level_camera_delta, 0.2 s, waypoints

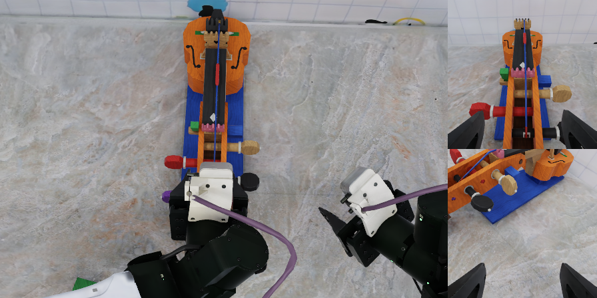R 188 672 270, -50 50 71, 72 -21 66, 59. L -5 653 295, 2 28 96, 100 0 -2, 59. Camera 841, 2 88 47, 100 -2 0

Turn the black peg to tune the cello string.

done
